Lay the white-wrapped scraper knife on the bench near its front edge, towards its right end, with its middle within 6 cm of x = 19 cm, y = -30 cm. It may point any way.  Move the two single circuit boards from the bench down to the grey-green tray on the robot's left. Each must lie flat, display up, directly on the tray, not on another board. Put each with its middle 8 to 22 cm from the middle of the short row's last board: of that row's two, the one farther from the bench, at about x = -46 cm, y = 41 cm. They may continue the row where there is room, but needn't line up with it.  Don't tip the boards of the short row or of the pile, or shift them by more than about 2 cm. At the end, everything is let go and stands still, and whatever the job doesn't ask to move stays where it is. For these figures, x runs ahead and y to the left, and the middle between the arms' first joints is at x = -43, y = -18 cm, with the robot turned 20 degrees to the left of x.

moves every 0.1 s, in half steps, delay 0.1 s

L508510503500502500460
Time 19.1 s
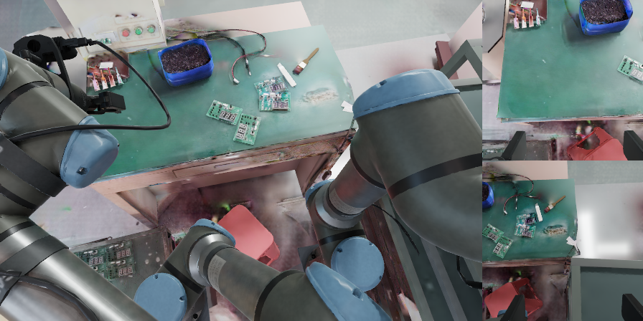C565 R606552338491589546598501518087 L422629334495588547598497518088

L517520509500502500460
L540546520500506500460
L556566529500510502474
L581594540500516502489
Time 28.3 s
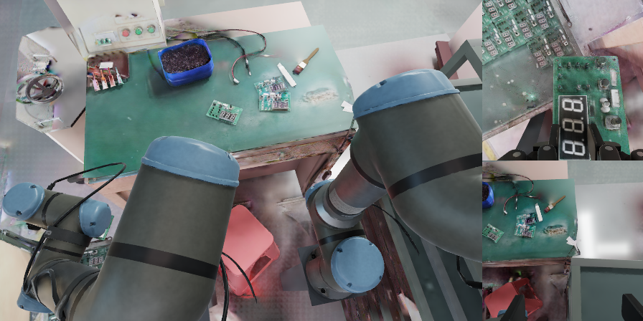C565 R606552338491589546598501518087 L390727285500600501505499600029

L529592425498422500490
L525562453500448500490
L519544466500466498490
L508518487500486498490
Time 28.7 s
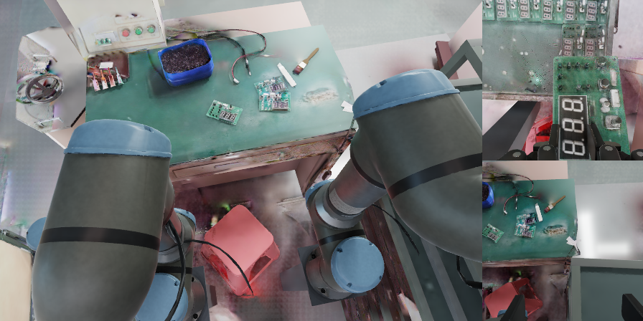C565 R606552338491589546598501518087 L394740274500600500468500595029

L507510495500494498490
hold
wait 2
L499512494498494500490
L496524487496488499490
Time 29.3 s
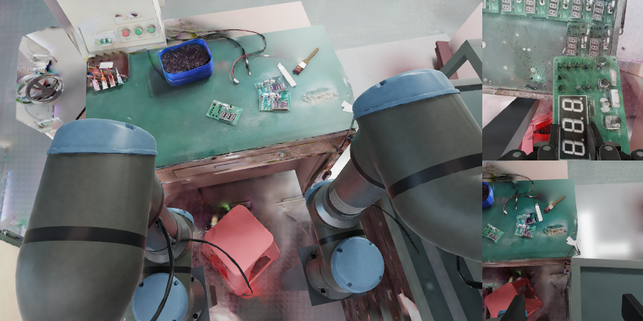C565 R606552338491589546598501518087 L394741274500600500465500594029

L488556472490470499490
L483580461486456498490
L476614446480438499490
L471630437476432500490
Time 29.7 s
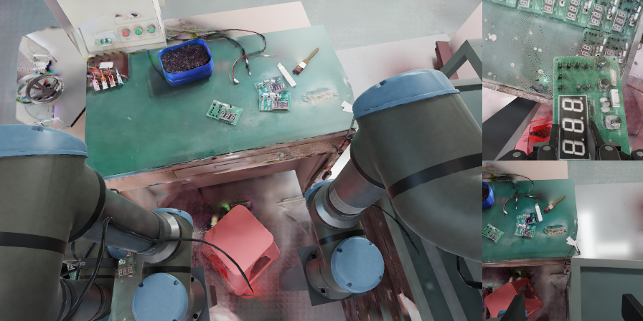C565 R606552338491589546598501518087 L391754267502600492443507582029

L468642431473426502490
L468642431473426504490
L468642431473424508490
L468644431470424512490
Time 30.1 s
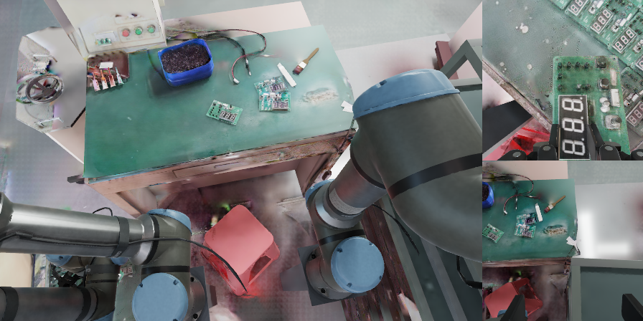C565 R606552338491589546598501518087 L385780255506597477412516545029

L468642431469426516490
L468642431469428518490
L467640433469432520490
L469642435469434520490
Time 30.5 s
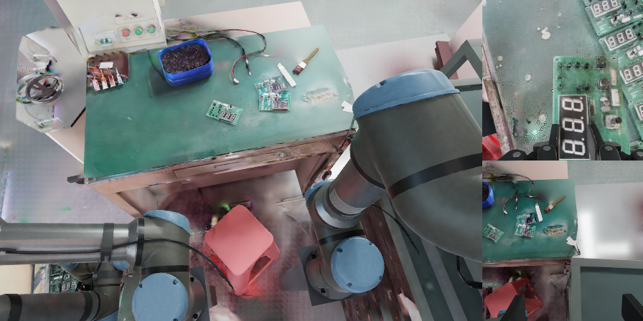C565 R606552338491589546598501518087 L379806243510592462401510498029

L479628452477452517490
L489618468486468512490
L496580485495488505490
L497556492498494502490
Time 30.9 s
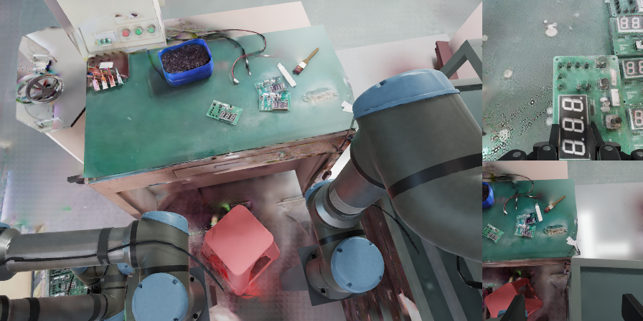C565 R606552338491589546598501518087 L376827236512589455403500474029

L500522498
L500512500
hold
hold
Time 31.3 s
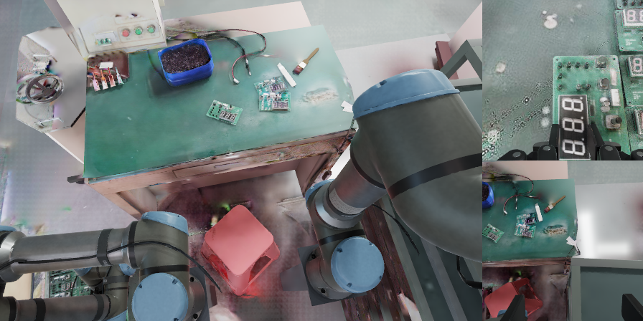C565 R606552338491589546598501518087 L376830236512589455404500474029

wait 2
L504510501
L506520501
L506530503
L502532502
L500530500
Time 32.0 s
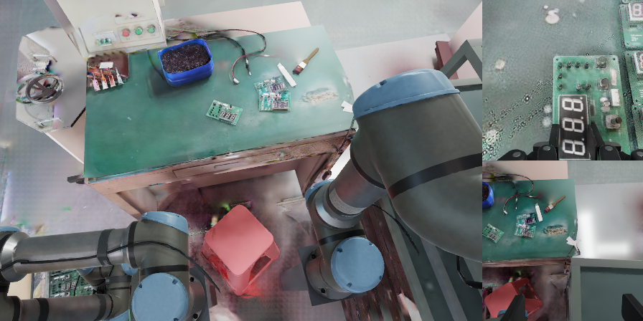C565 R606552338491589546598501518087 L377834236512588455404500474029

L500526500
L500520500
L498518500
L498514500
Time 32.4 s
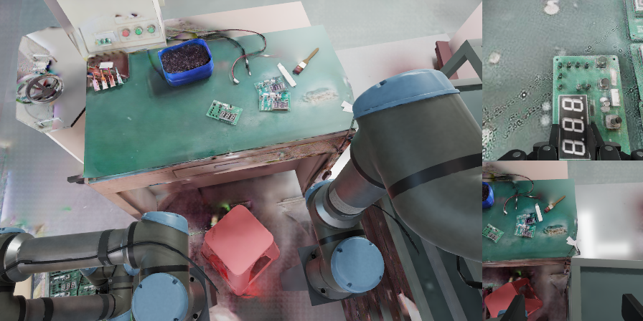C565 R606552338491589546598501518087 L377838236512588455404500474029

L498512500
L500510500
L500508500
L500506498500500500514
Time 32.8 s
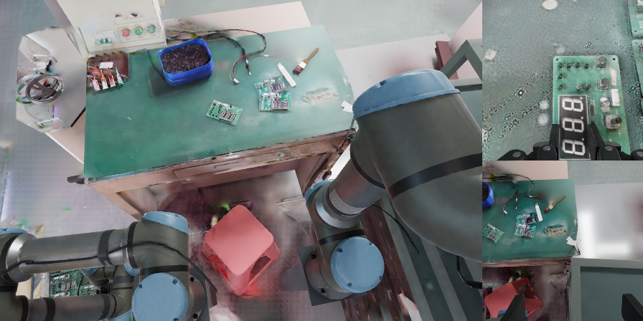C565 R606552338491589546598501518087 L376840236512588455404500474029

L500502500500500500510
L500500500500500500510
hold
hold
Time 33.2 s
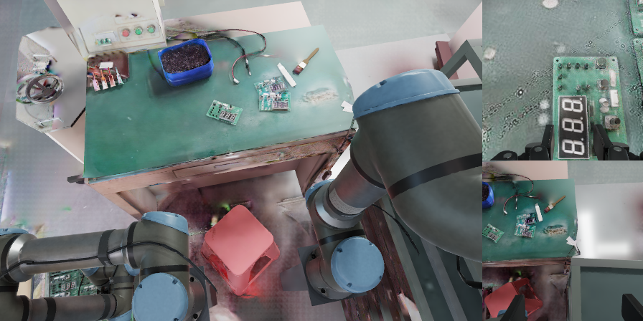C565 R606552338491589546598501518087 L376841236512588455404500474039

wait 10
L500488500
L500474500
L500438500
L500412500
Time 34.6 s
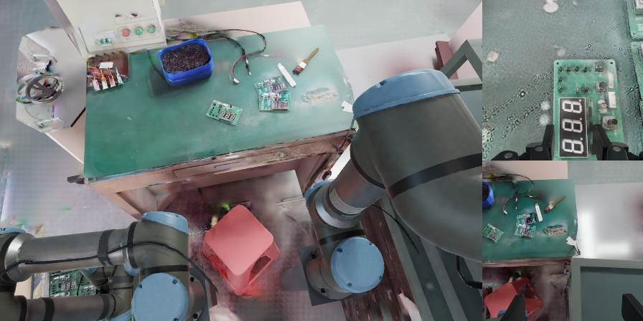C565 R606552338491589546598501518087 L377836236512588455404500474039

L501376510503506496500
L501360520505512495500
L501352547514528490500
L503360565518538486500
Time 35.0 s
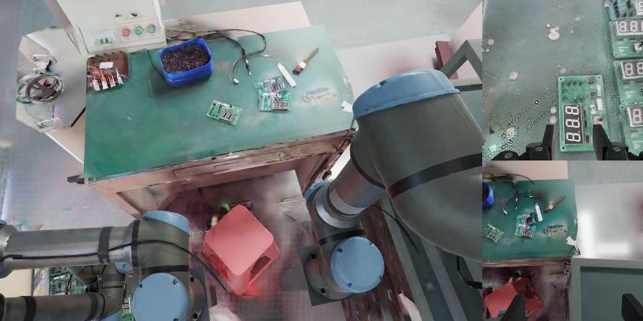C565 R606552338491589546598501518087 L377815238512589456402503478039

L504362579522548485500
L504362579522548485500
L505362578522550487500
L503362579522550487500
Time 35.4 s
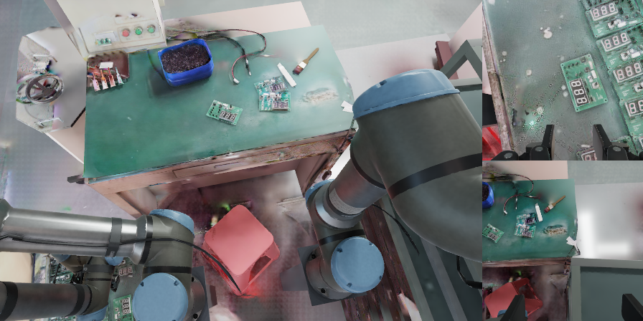C565 R606552338491589546598501518087 L378787254510594467402514512039

L504362579522550491500
L504360579522550491500
L504362579519550493500
L503362579519550493500
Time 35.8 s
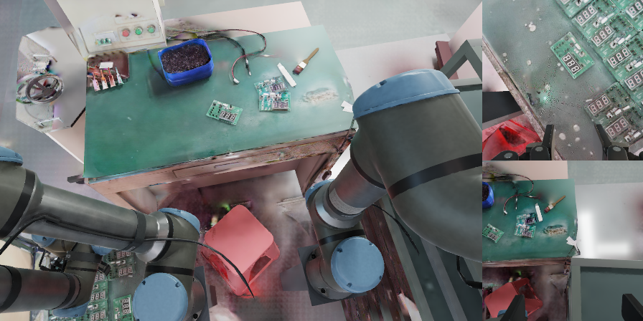C565 R606552338491589546598501518087 L379762268507597477412517544039

L504362581519552495500
L502360581521552497500
L512364587518552499500
L517368589518552499500
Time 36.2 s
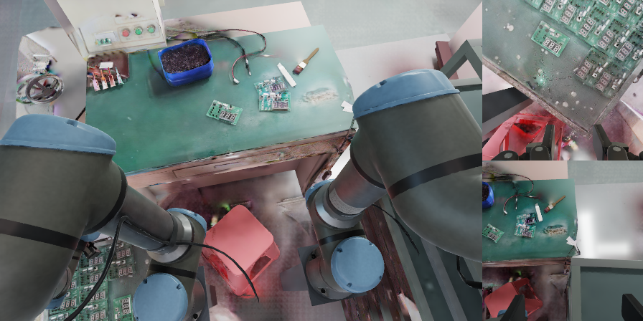C565 R606552338491589546598501518087 L380737282504599487431512571039

L534380598516554500500
L546390602516554500500
L567408611514552502500
L574418614512550502500
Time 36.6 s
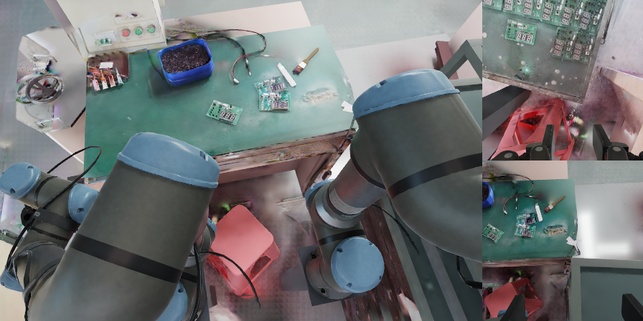C565 R606552338491589546598501518087 L388717301501600496459504591039

L590442614510546503500
L599456614508544503500
L611478611506538503500
L615486612504536503500
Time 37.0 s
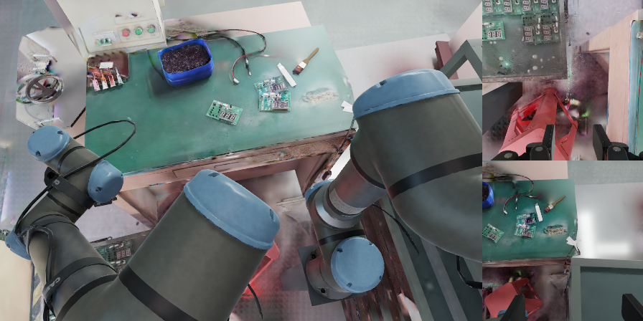C565 R606552338491589546598501518087 L406708321499600501486499599039

L618498608504532503500
L618500608504532503500
L618504606504530503500
L620504609502530502500
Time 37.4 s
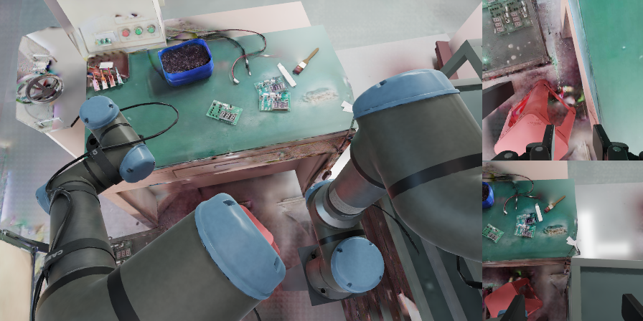C565 R606552338491589546598501518087 L428708340498600503506497600039

L620504607502530502500
L620502607502530502500
L620504607504532503500
L620504609504532503500
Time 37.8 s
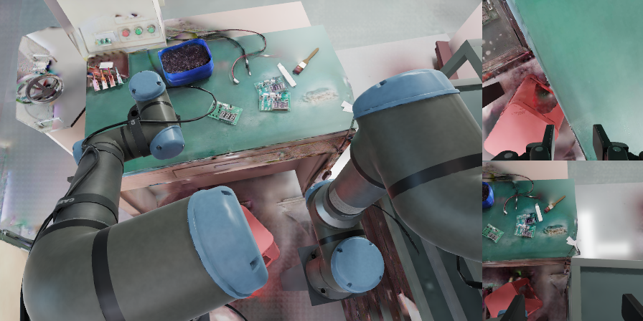C565 R606552338491589546598501518087 L450709359498600505525496597039

L620504609502532502500
L620504607501530504500
L620504605501530504500
L620506605501530504500
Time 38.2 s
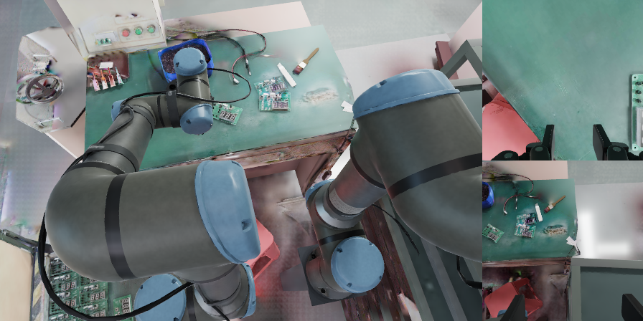C565 R606552338491589546598501518087 L471709378496600507544495590039

L620504607502530502500
L620506607501530504500
L620506605501532504500
L620506605501532504500
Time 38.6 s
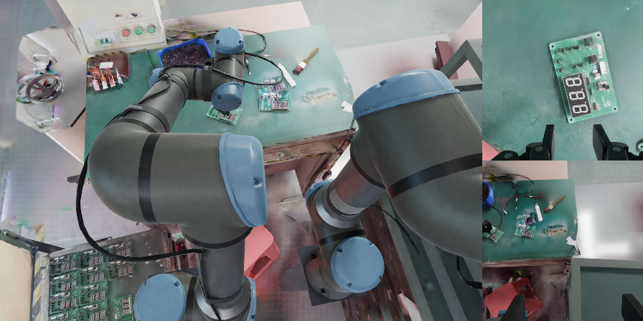C565 R606552338491589546598501518087 L493710397496600509560496580039

L620506605501532504500
L620506605501530504500
L620506605501530504500
L620506605499530504500
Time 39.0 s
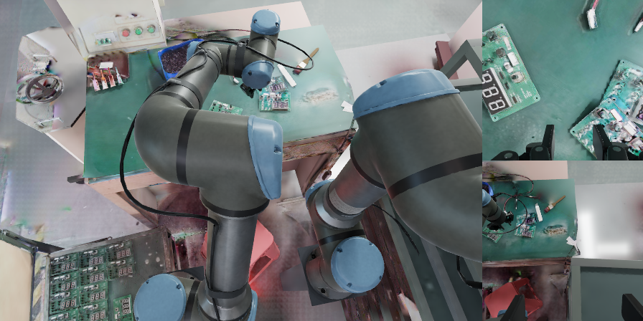C565 R606552338491589546598501518087 L515711416495599510574497567039

L620506605499530504500
L620506605501530506500
L606506592501528504500
L591506580501524504500
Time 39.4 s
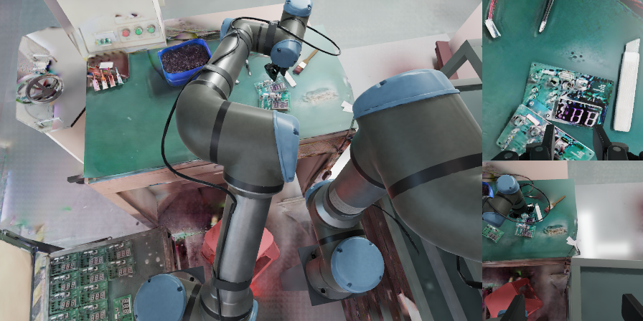C565 R606552338491589546598501518087 L536711435494599512586499551039

L561506553500516502500
L543506537500510502500
L518504515
L509502507
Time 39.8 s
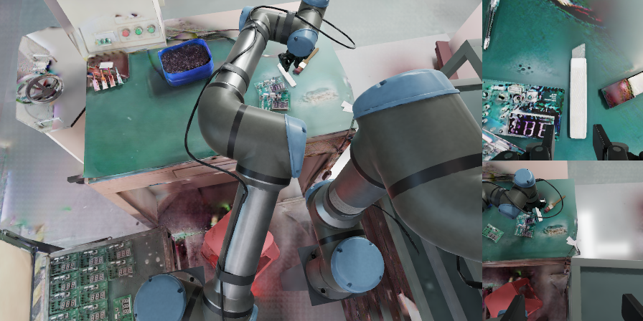C565 R606552338491589546598501518087 L545712443494599512589500545039

hold
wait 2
L497510510
L493518519
L483536548
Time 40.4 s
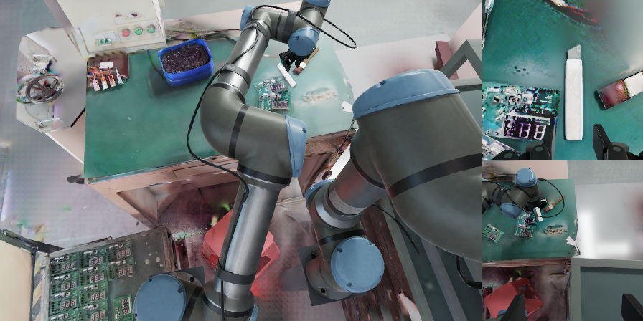C565 R606552338491589546598501518087 L545713444494599512590500544039

L474550567
L474566565
L479572545
L491562521
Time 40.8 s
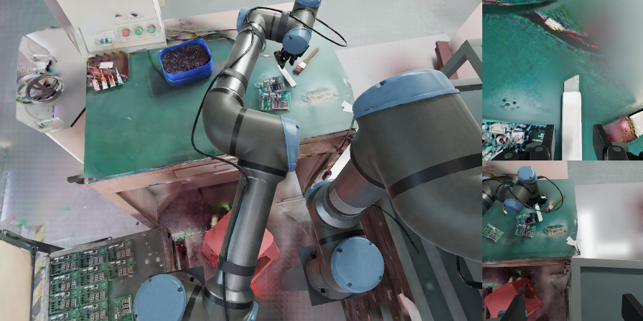C565 R606552338491589546598501518087 L541723454494599512590501544039

L496548512
L500528500
L500520500
L500510498500500500462
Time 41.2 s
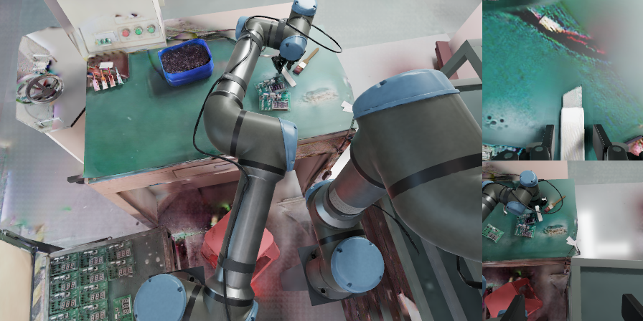C565 R606552338491589546598501518087 L540730455494599512590501545039

L500502502500500500462
L500500500500500500464
L498500500500500500479
L498502500500500500479
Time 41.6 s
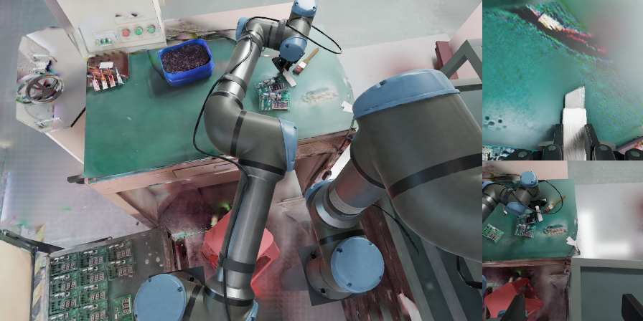C565 R606552338491589546598501518087 L541730455494599512590500544022

L500500500500500500479
hold
hold
hold
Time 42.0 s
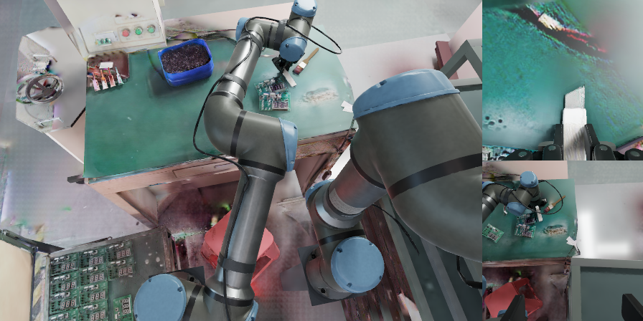C565 R606552338491589546598501518087 L541730455494599512590500544022

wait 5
L498488500
L498476500
L500444498
L502416500
L516408462500484498490
L531418424500468498490
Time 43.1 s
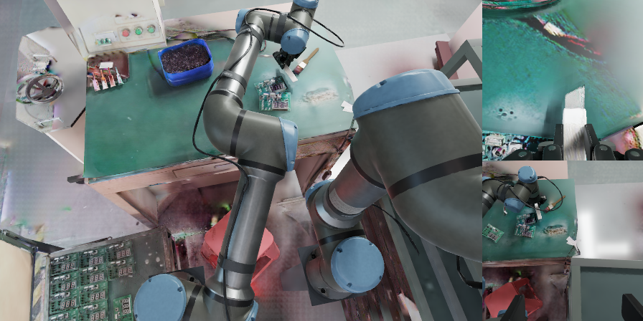C565 R606552338491589546598501518087 L541719454493599511589501546022

L550448380500450498490
L557474371500446500490
L557496361500444500490
L557494363500444500490
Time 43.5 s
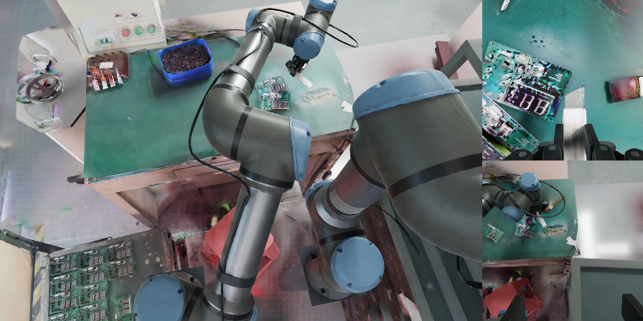C565 R606552338491589546598501518087 L550713431490599508569501572022

L557498363502444500490
L557500363502444502490
L544530393502458502490
L531556424502470500490
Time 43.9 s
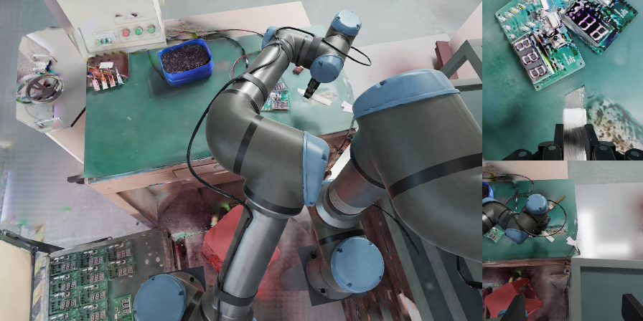C565 R606552338491589546598501518087 L560714407487599505541501591022

L515572466500486500490
L507568483500494500490
L502552498
L500542498
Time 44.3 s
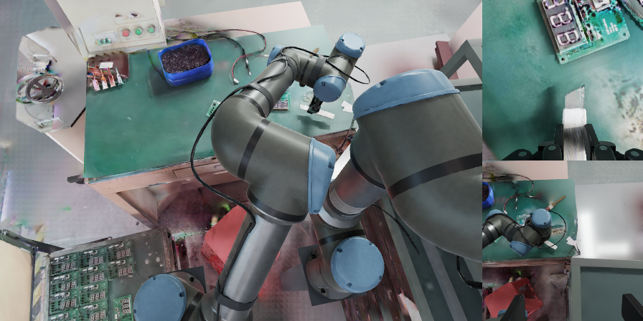C565 R606552338491589546598501518087 L562726403487599505535500594022

L500526498
L500518498
L500508498500500500522
L500504498500500500522
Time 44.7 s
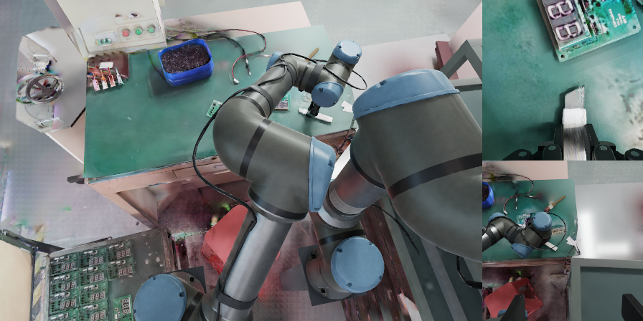C565 R606552338491589546598501518087 L562730403487599505535500594021

L500502498500500500522
L500500500500500500513
hold
hold
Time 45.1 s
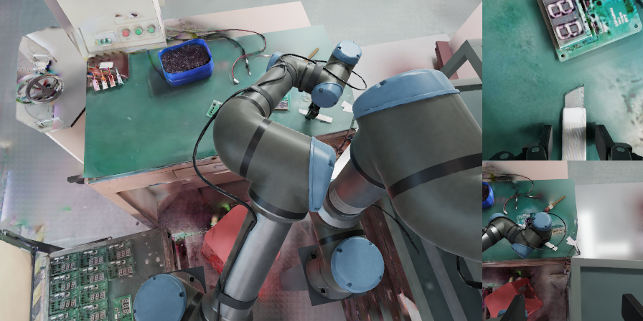C565 R606552338491589546598501518087 L562730403487599505535500594043

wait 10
L500488500
L500476500
L496442499
L494414501
L446414494503500507500
L402430490506500513500
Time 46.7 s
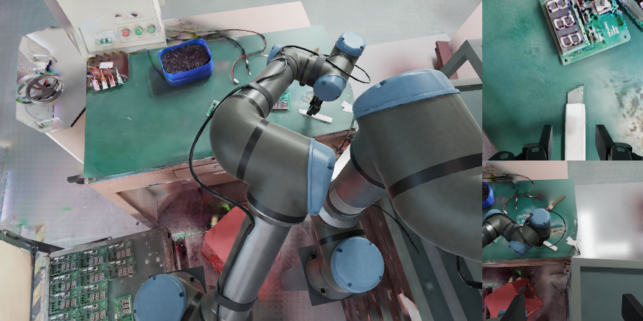C565 R606552338491589546598501518087 L560718402486599505535501594043

L359464481509500520500
L355484481509500522500
L347500480509500522500
L347498480509500522500
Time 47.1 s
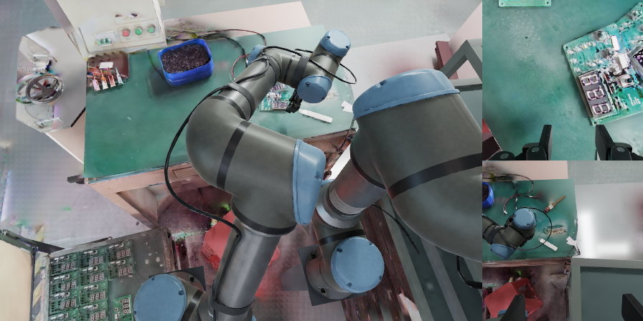C565 R606552338491589546598501518087 L534714399473596510535501594043

L347498480509500522500
L351498480509500522500
L371498483508500517500
L387498485506500515500
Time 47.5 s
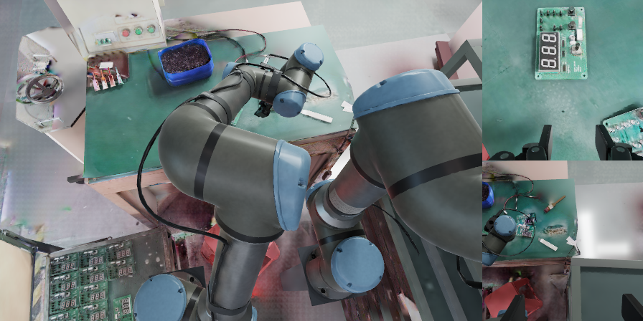C565 R606552338491589546598501518087 L507715395461591515535500594043

L426498491504500511500
L448498494503500507500
L480496497
L490496499
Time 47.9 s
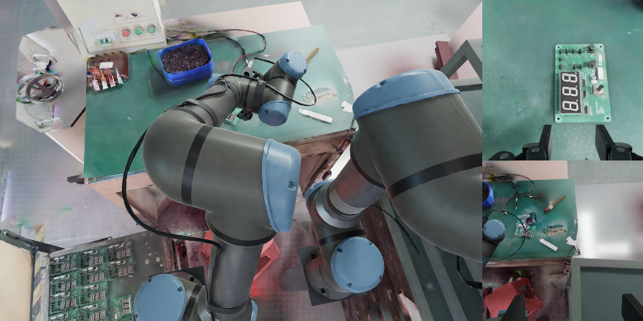C565 R606552338491589546598501518087 L496715394456588516535500594043

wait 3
L491504505
L483508508
L459524518
L444540522
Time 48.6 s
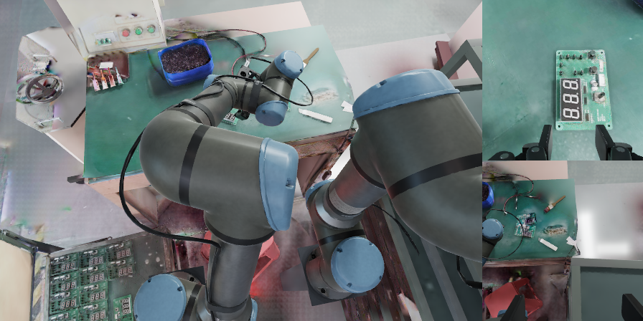C565 R606552338491589546598501518087 L494715395456588517535500594043

L451554519
L472556510
L491550505
L496540501
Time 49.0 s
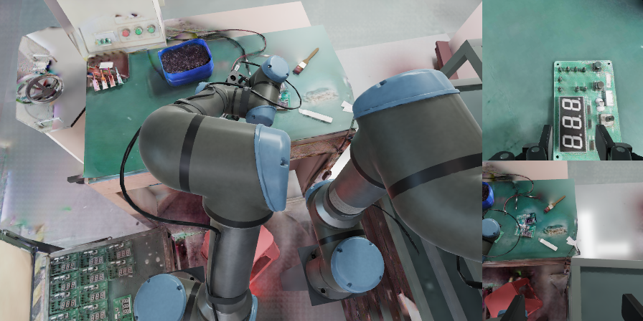C565 R606552338491589546598501518087 L487725398456588517535500594043

L498526500
L498516498
L500508500500500500460
L500506500500500500460
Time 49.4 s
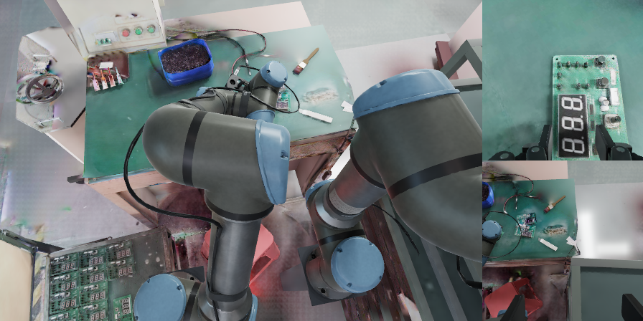C565 R606552338491589546598501518087 L487728398456588517535500594042

L500504500500498500460
L500504500498498500472
L500502500498500502472
L500502500500500500472
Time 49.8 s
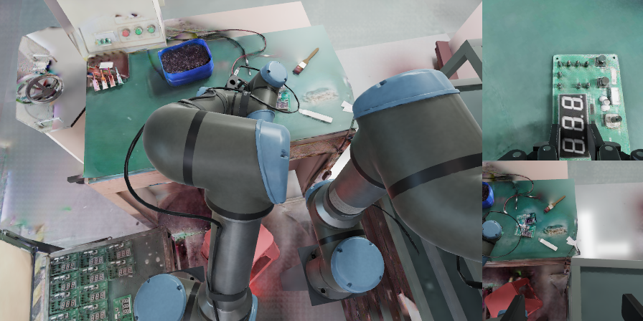C565 R606552338491589546598501518087 L487728398456588516535500594029

hold
hold
hold
hold
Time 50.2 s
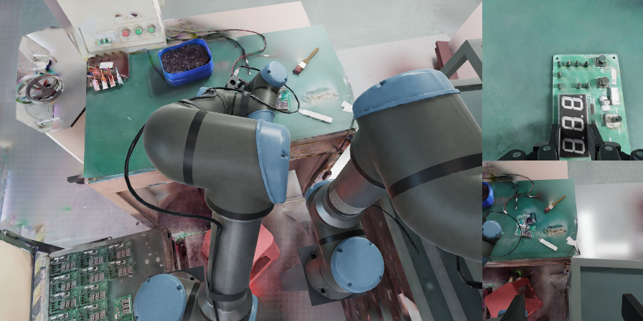C565 R606552338491589546598501518087 L487728398456588517535500594029

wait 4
L500490500
L500476500
L498438500
L498406502
L468394473503492494490
L437402444505482491490
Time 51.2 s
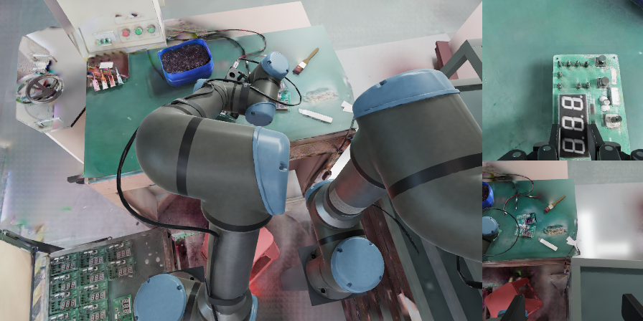C565 R606552338491589546598501518087 L486714397457589516534499594029

L402442411509472483490
L391474401509468481490
L380498391509466479490
L382496394509464481490
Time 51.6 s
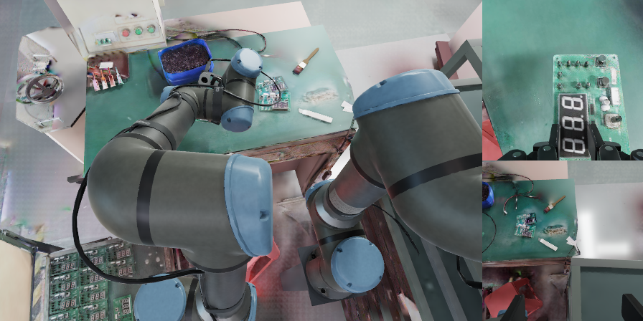C565 R606552338491589546598501518087 L467707379464592513515492599029

L382496392509464481490
L382498392507464483490
L380498391505464482490
L380498393505462482490
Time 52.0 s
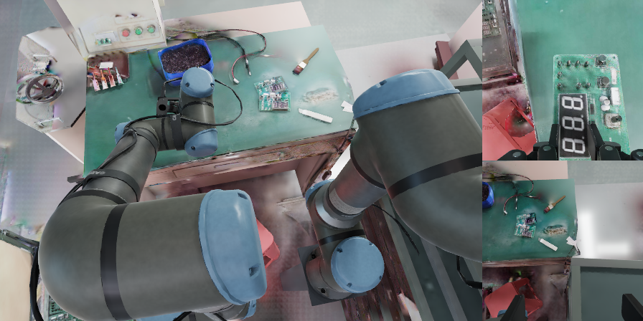C565 R606552338491589546598501518087 L446707359472596510491487599029

L382498394505462482490
L382498392505462482490
L383498390503464482490
L383498390503464482490
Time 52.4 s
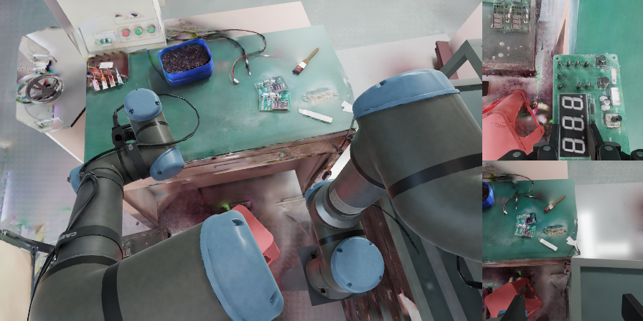C565 R606552338491589546598501518087 L424707340481598507466487593029

L382500392500462484490
L382500392498462484490
L387512388496460485490
L392522383496458485490
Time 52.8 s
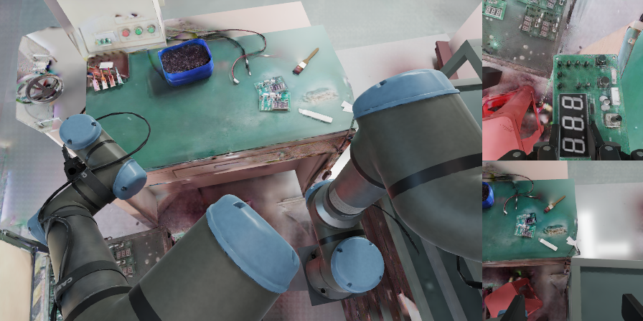C565 R606552338491589546598501518087 L403707320491600503444492582029

L406546381494454487490
L416564381490454486490
L440592386486454488490
L453608390485454490490
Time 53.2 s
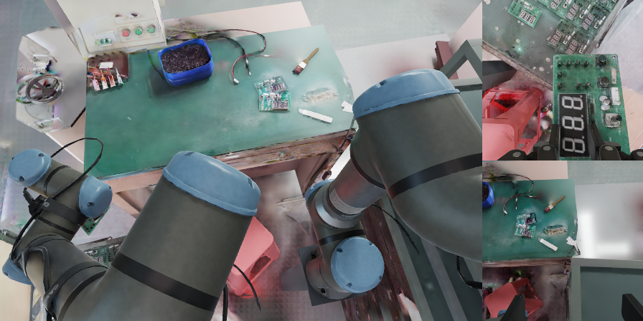C565 R606552338491589546598501518087 L387718299499600496422502563029

L482626402483456493490
L495632412482460497490
L511640423480464499490
L515642423482464499490
